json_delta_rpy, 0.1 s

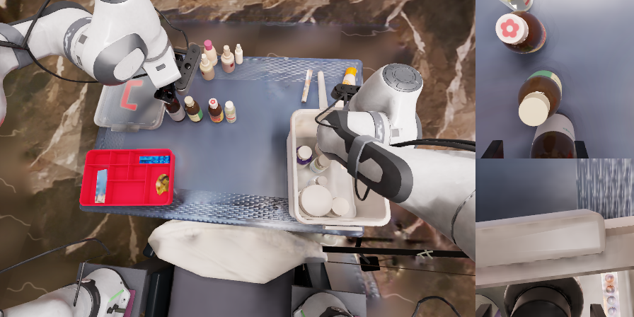R 537 -347 113, 0 1 -100, -7 -100 -1, 69. L 622 146 198, 2 -2 -100, -97 24 -2, 52. Camera 264 -94 862, 24 6 -97, 9 -100 -4

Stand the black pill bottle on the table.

{"right": {"position": {"x": 0.3, "y": -0.3, "z": 0.2}, "grip": 0.33}, "left": {"position": {"x": -18.6, "y": 20.8, "z": 11.7}, "rotation": {"roll": 0.0, "pitch": 0.1, "yaw": 4.9}}}
